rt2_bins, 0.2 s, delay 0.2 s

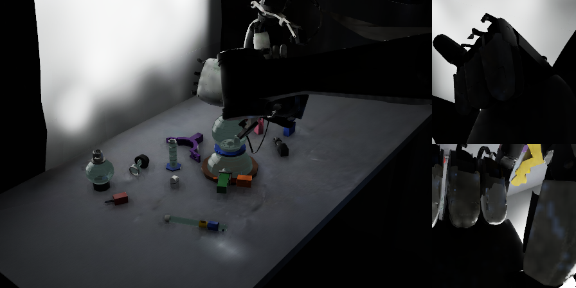R 469 -65 198, -9 87 -48, -43 41 81, 16, tips 44 94 67, 45 52 72, 27 74 5, 40 74 -9, 51 73 -27. L 472 36 229, 45 -87 19, 88 47 7, 23, tips 35 -97 68, 35 -47 70, 12 -75 5, 24 -76 -10, 38 -77 -26. Camera -248 942 737, 56 -66 -51, -76 -65 0

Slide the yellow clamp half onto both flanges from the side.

0 128 128 128 128 128 128 255 128 128 128 128 128 128 128 128 128 128 128 128 128 128 128 132 122 130 127 127 128 202 128 128 128 128 128 128 128 128 128 128 128 128 128 128 128
